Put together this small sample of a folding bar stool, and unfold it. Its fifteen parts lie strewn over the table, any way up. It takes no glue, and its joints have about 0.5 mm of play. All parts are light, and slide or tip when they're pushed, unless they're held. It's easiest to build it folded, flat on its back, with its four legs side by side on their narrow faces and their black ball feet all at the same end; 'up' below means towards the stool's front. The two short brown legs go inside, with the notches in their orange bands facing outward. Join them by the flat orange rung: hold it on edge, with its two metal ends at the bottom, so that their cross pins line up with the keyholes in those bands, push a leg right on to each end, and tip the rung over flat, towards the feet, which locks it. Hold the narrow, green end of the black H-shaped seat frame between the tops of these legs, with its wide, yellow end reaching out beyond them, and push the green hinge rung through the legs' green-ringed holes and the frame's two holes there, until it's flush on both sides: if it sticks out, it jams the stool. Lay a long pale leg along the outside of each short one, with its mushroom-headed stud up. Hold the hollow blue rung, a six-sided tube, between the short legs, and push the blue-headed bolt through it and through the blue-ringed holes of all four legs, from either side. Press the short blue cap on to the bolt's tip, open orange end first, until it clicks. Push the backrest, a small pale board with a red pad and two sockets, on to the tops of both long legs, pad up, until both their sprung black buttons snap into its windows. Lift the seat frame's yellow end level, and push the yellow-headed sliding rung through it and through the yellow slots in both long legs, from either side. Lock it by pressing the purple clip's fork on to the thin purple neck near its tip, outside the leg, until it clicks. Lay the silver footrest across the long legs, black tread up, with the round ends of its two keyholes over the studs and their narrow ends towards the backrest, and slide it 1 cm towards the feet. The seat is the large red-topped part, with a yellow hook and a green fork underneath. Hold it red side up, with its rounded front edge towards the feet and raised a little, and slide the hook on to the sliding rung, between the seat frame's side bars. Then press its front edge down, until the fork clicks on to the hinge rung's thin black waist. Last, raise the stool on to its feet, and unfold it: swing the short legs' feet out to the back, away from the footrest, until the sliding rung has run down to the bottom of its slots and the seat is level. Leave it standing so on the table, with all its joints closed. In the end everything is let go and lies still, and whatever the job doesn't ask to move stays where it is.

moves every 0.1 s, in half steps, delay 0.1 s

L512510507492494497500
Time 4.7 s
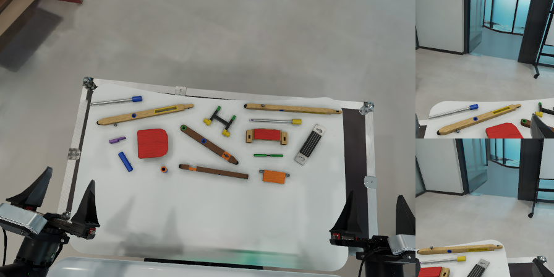C577 R578633256508507599599506491088 L436633266528506596596489473088

L525520514482490493500
L548538531465476486486
L563544544453464481486
L575552553444452475479
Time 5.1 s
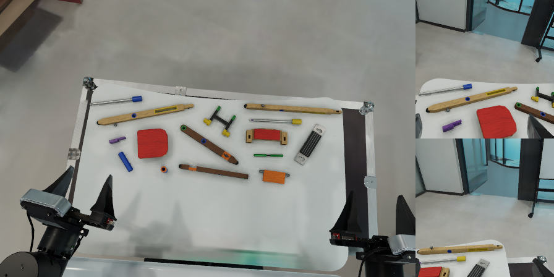C577 R578633256508507599599506491088 L444642269523526594597482481079

L580554557442446472486
L588568555438446470480
L587580547432448472487
L585586543428450474482
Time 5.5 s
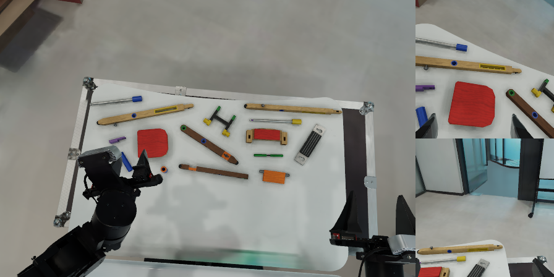C577 R578633256508507599599506491088 L461654280502560580593470520054

L585588539424450477488
L582586535422452477488
L584584531422452477494
L580578525427456479500
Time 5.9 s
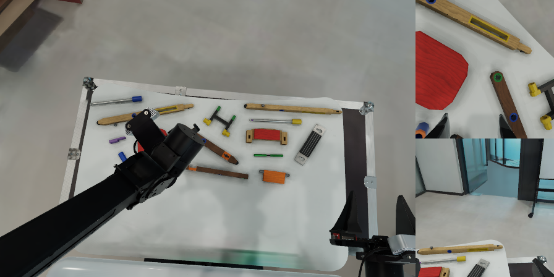C577 R578633256508507599599506491088 L479670291495589544576475559036

L575572519429460480500
L553552507445470487500
L532534496459478492500
L513512489476490497500
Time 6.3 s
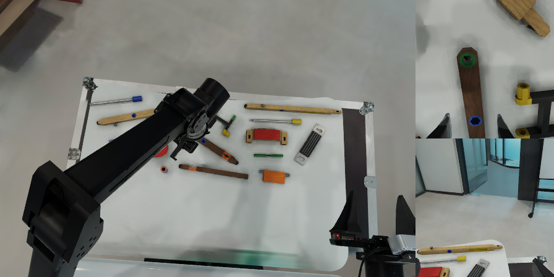C577 R578633256508507599599506491088 L493683298500600508558493581035

L503500490488496499500
L495496490494498502500
L496496492
L496498492
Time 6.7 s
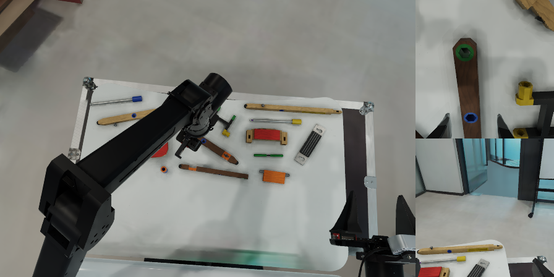C577 R578633256508507599599506491088 L495684298501600502555497583035

L496498492
L498498494
L500498496
hold
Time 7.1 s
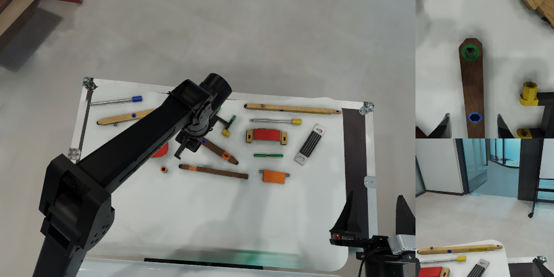C577 R578633256508507599599506491088 L494683297500600501555499583035

hold
L500502498
L500506498
L502510498
L502514500
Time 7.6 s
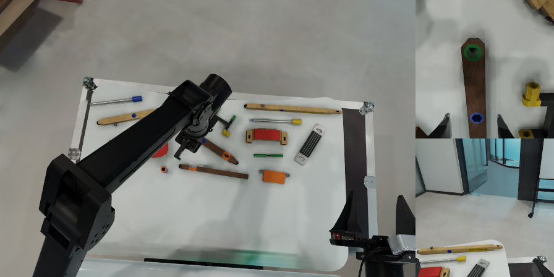C577 R578633256508507599599506491088 L494684296500600500555500583035

L502514500
L500516500
L500516500500502500500
L500518500
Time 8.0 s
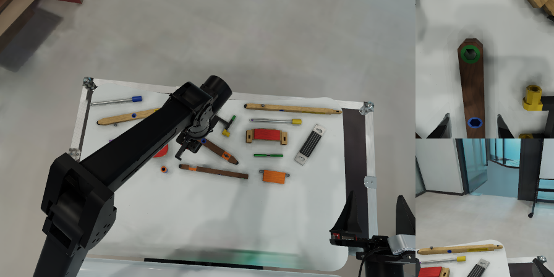C577 R578633256508507599599506491088 L494686296500600501555499583035

L500518498
L500518500
L500516500
L500518500
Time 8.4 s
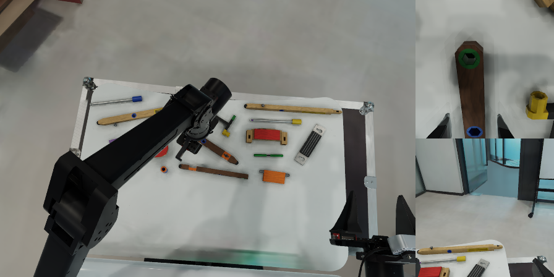C577 R578633256508507599599506491088 L494688296500600501555499583035

L500520500
L500514500
L500512500
L500510500
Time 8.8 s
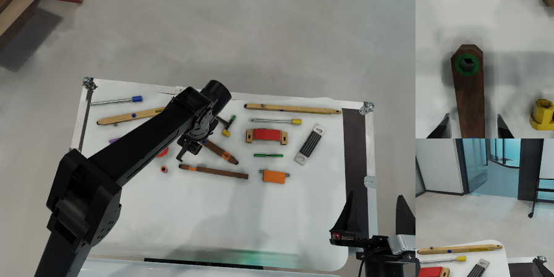C577 R578633256508507599599506491088 L494691296500600501555499583035

L500512500
L498512498
L498510498
L500500500
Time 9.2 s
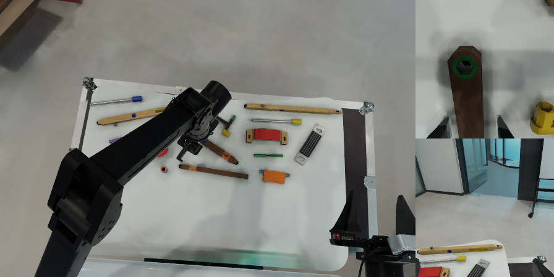C577 R578633256508507599599506491088 L494692296500600501555499583035

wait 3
L502500498
L504498496500504500500
L504498496500504500466
L502498498500502500466
L500498500500500500479
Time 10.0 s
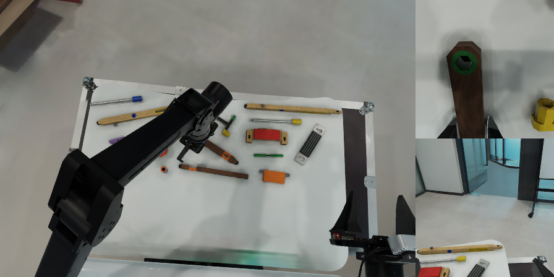C577 R578633256508507599599506491088 L495692296500600501556499583020

L500498500500500500483
L500498500500500500483
L500498500500500500483
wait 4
R486502507490496505495 L500490500
R475502514479492511495 L500480500
R447500525457484523483 L500470500
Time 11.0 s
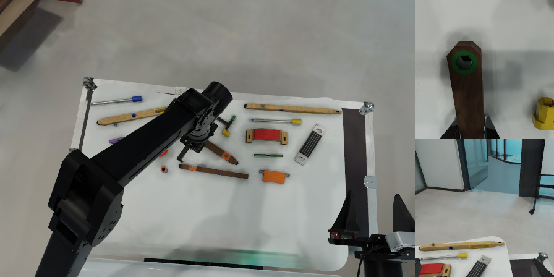C577 R576634257507512599599507493085 L495691296500600500556500583018

R430502534442478532485 L502460500
R414508539428474539476 L509456491505512490490
R406514538420472541484 L515456481507524482490
R398514536419470543476 L532440464512546465490
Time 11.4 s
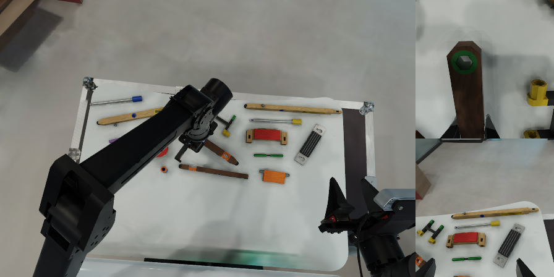C577 R563634264488548587597524500059 L495685294502600501559498580018

R398514532417468543484 L545426455517562453490
R397512526415468543480 L557410448522572442490
R397510524415468543488 L563406446524578438490
R399508518417468543491 L561406442524580438490
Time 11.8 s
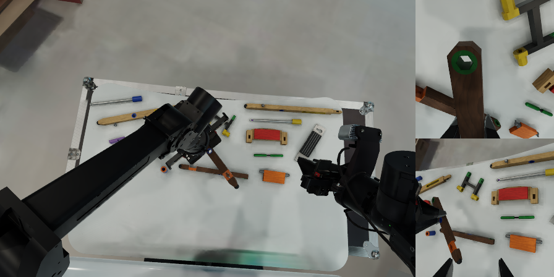C577 R545636273458577547587549498032 L502671285532595503580472554018

R399506514417468543500 L558406440524580438490
R408512506430474536500 L554408441522578441490
R416518497446480529500 L550410441522574442490
R439516488467488518500 L537432454517558455490
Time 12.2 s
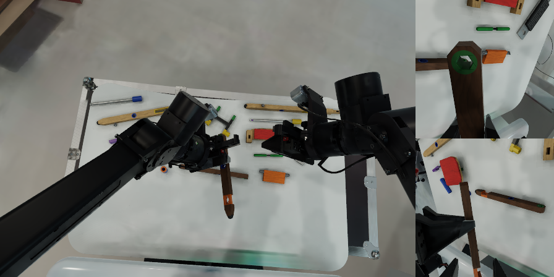C577 R528639279436577502576564484027 L511655274563577491578438510018

R457512489485494511500 L528450466514542467490
R479502489492498506500 L517472483509522481490
R490496493496498504500 L511482491503510490490
R496496492 L506488498502504494490
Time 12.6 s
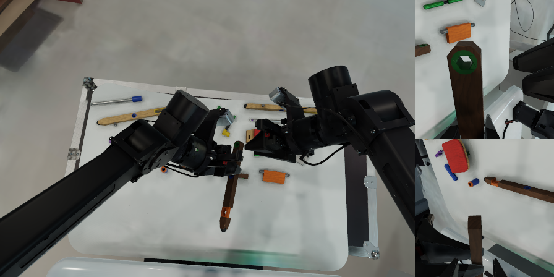C577 R522642279432573492573565481027 L515648269571567481567426490018

R496494492 L506490498502504494490
R496494492 L506490498502504494490
R496494492 L506490498502502494490
R496494494 L504492500
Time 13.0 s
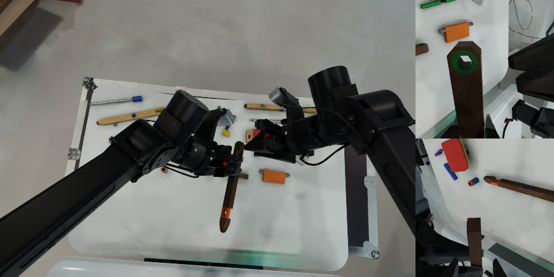C577 R521642278432573492573565480027 L515647268572567480566426489018

R496496496 L504494502
hold
hold
hold
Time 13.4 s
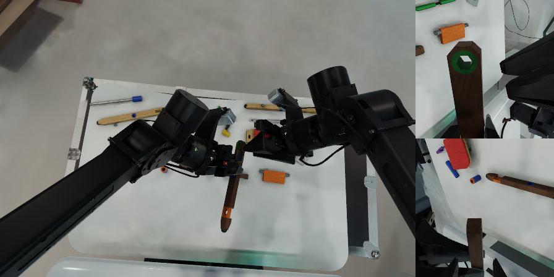C577 R521641278432572491572566480026 L516646269573566481565425488018

hold
R496504498
R490508497
R484514497
R484516499
R486514501
R490514501
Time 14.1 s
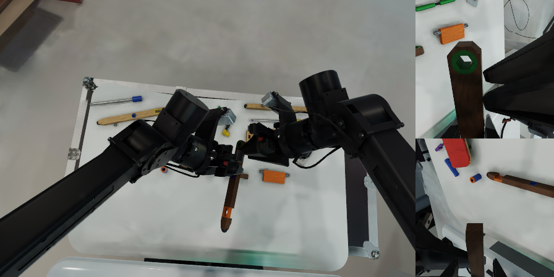C577 R518644277431572490572566481027 L516646269573566481564425488018

R492512502
R492512502
R490514503
R492514500
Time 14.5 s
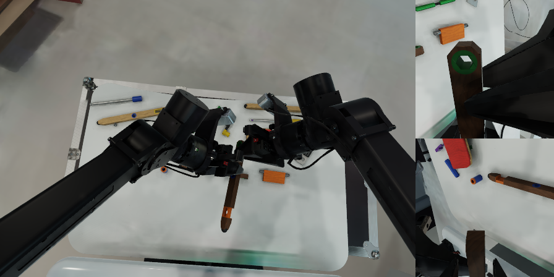C577 R516645277431572490572567481027 L516646269573566481565425488018

R496510502
R500506504
R502506502
R502506502
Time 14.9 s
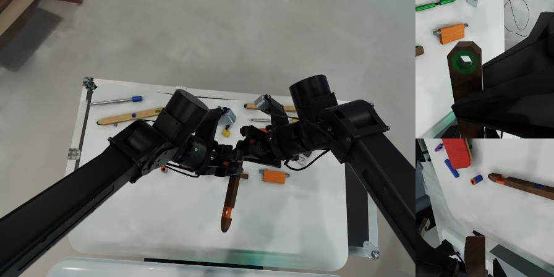C577 R515646276431572490572567481027 L516646269573566481565425488018

R502504502
R502502502
R502502502
hold
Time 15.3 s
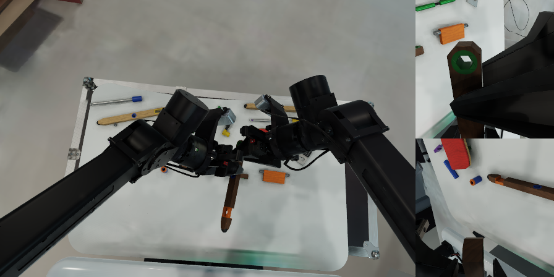C577 R515647276431572491572566480027 L516646269573566481565425488018

R500502500502500500473
R500500500502500500473
R500500500502500500486
R502498500502500500489
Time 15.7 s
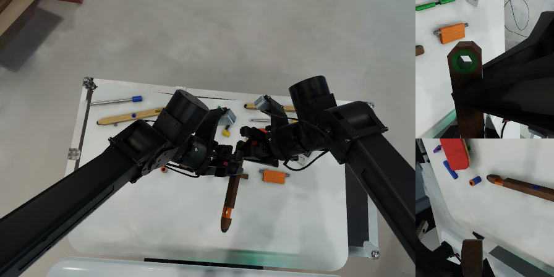C577 R515647276431572491572566480011 L516646269573566480565425488018

R502498500502500500489
R502498502502500500489
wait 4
L498500500498500500514
L498500500498500500514
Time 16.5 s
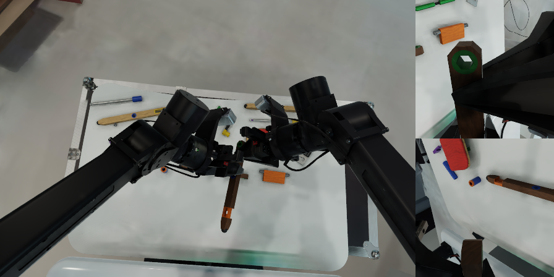C577 R515647276431572491572566480011 L516646268573565480564425488018

L492494502500500500512
L486488505
L472476508
L463462510
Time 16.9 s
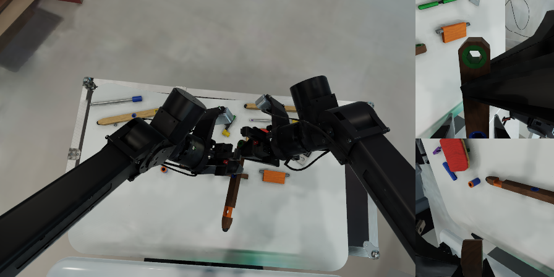C577 R516647277432573492573566481011 L514646269573566480565425489030

L466464508
L474474504
L488488497
L496494496
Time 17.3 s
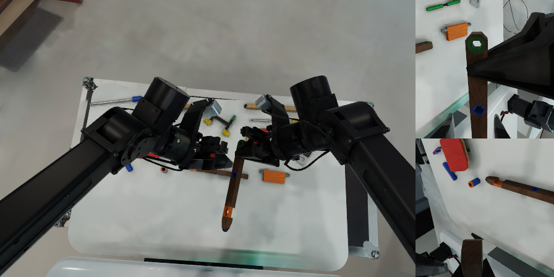C577 R516647277432573492573566481011 L509640271573565480565425489030

L500494498
L500494498
L500494498
L500494498
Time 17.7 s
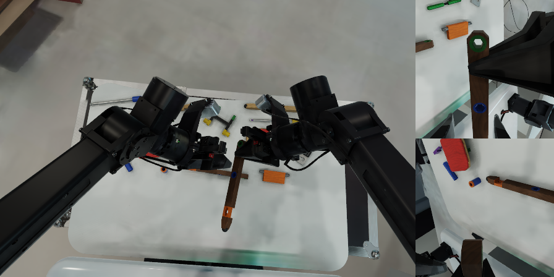C577 R516647277431572492572566481012 L508640271573566480565425489030

L500496500
hold
hold
hold
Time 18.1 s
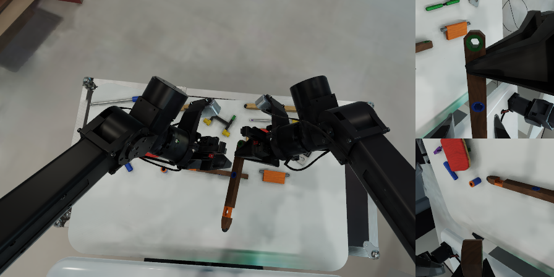C577 R516647277431572491572567481012 L508640271573565480564424488030

hold
R520506493500496494490
R539510488501490488490
R576534469506474470490
R604556458509462453490
R603590442510446437490
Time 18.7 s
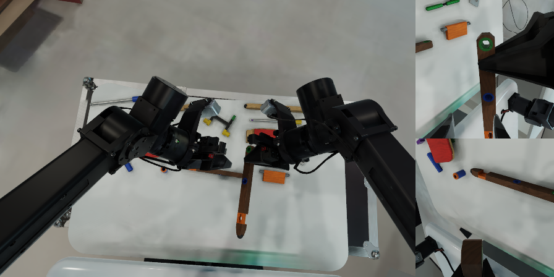C577 R523650273440579486580559489012 L508640271573565480564424488030

R590612434512436429490
R558626436512434429490
R537634448512438433490
R512612469511454449490
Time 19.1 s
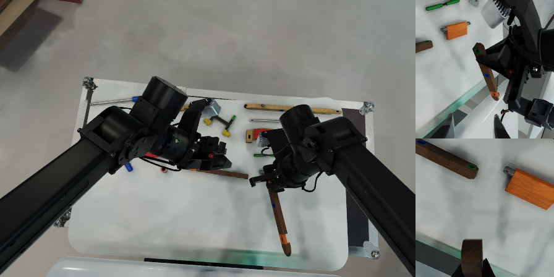C577 R537669260483596476594523525012 L508640271573565480564424488030

R497588486510468461490
R498558498509484477490
R504542500505494486490
R510536503503500492490
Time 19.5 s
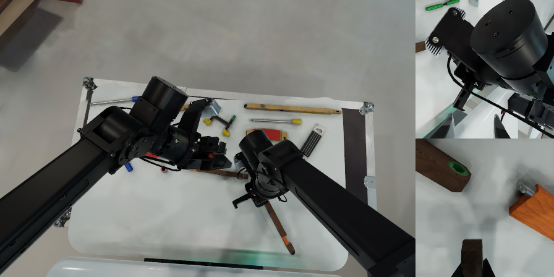C577 R535684257505598480590504544012 L508640271573565480564424488030

R514540505502500494490
R514534503
R514526503
R510516501502500494490
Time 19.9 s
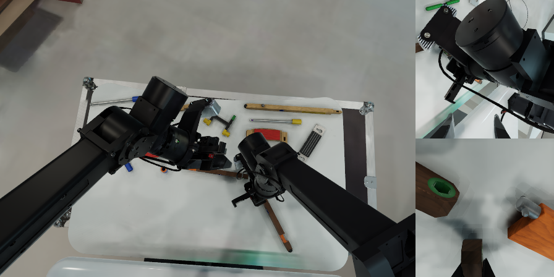C577 R535689257506598480590503543012 L508640271573565480564424488030

R512510499500500494490
R512508499500498494490
R512506499500498494490
R512506499500500494490
R512506499500500494490
R510506501
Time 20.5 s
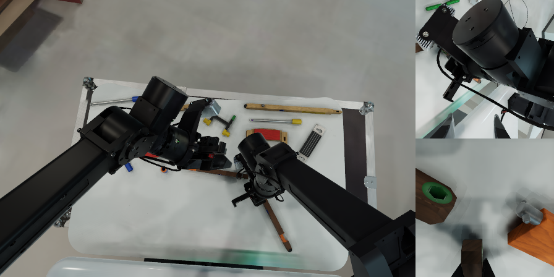C577 R535690257506598480590503543012 L508640271573565480564424488030

R506504502
R504502504
R504502504
R504502502
R504502502
R504502502
hold
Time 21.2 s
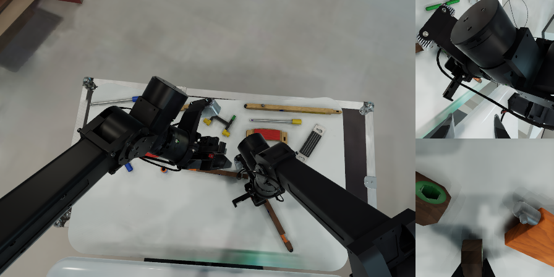C577 R536691257508598480590502544012 L508640271573565480564424488030

hold
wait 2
R500500498500500500514
R500500498500500500512
R498490500500500500509
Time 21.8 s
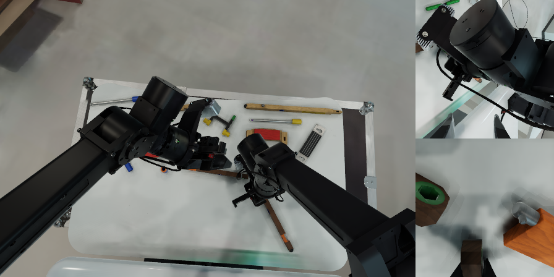C577 R536691257509598480590501544017 L508640271573565480564424488030

R494480502
R492464504
R488452503
R492456504502506506508
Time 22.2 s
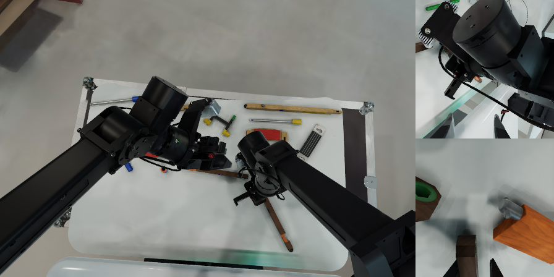C577 R537688259511598481590499544022 L508640271573565480564424488030

R498468506506514506508
R511480513519536509528
R519488523531556510524
R522490535541568511530
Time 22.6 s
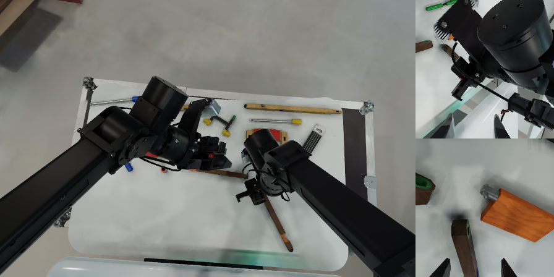C577 R539684260507599487595497532045 L508640271573565480564424488030

R523490543547572511519
R512488537539558512513
R506488530527542510500
R497490518515522509500
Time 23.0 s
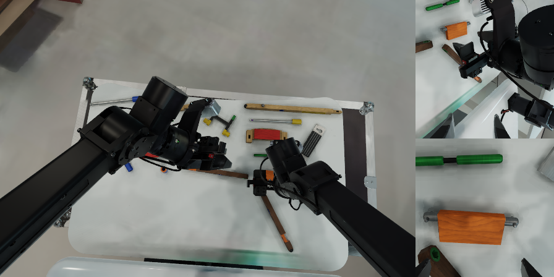C577 R545684265504599509600496492071 L508640271573565480564424488030

R493492508506510506500
R490492505504502506500
R490492503502500506500
R488492503502500506500
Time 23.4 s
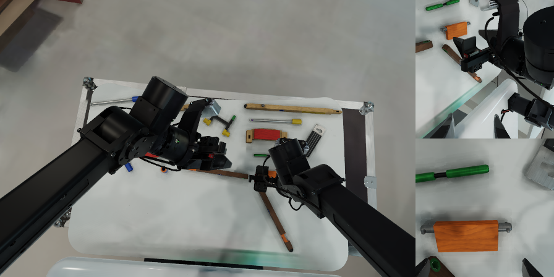C577 R546684266504599513599498485072 L508640271573565480564424488030

R488492503502500506500
R490494503
R492496502
R496498500
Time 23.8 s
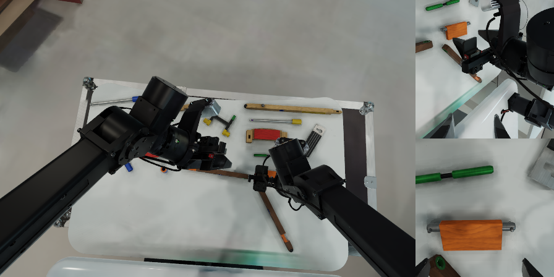C577 R545683266503599514599499485072 L508640271573565480564424488030

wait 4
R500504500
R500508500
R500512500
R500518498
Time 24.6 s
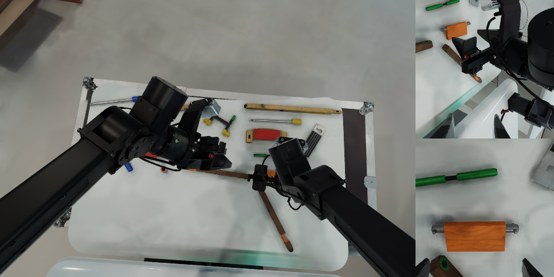C577 R545683267502599515599501485072 L508640271573565480564424488030

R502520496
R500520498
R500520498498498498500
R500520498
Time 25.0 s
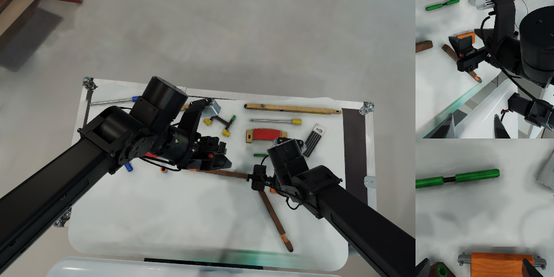C577 R544686267502599515599501485072 L508640271573565480564424488030

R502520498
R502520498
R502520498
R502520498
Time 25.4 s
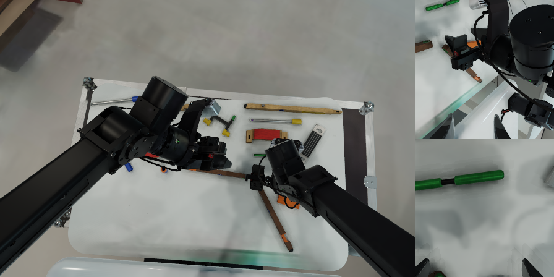C577 R544688268502599514599501486072 L508640271573565480564424488030

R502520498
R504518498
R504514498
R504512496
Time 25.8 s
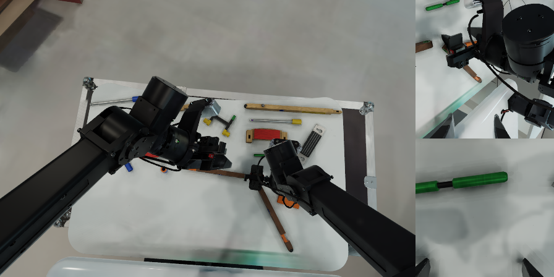C577 R544691268501599514599501486072 L508640271573565480564424488030

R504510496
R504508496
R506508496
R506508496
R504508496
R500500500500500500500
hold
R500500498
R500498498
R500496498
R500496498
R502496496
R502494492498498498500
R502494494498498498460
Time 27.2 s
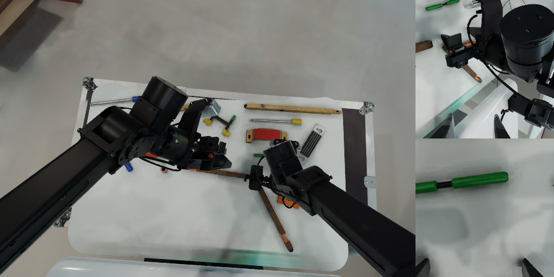C577 R544691268502599514599500486072 L508640271573565480564424488030

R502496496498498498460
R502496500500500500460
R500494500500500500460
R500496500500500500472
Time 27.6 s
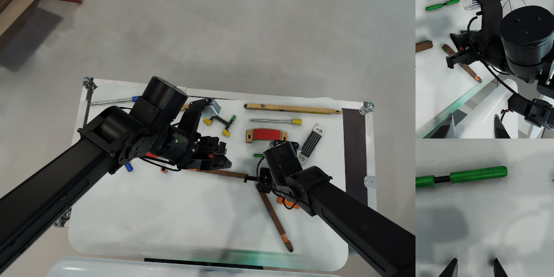C577 R544691267502599514599500486019 L508640271573565480564424488030

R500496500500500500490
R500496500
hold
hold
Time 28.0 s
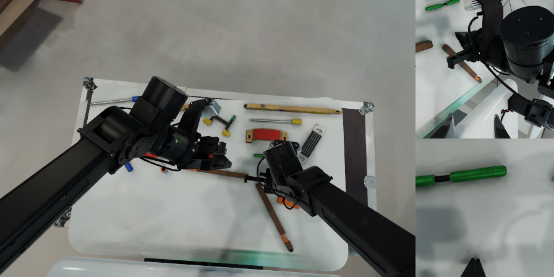C577 R544691267502599514599500486000 L508640271573565480564424488030

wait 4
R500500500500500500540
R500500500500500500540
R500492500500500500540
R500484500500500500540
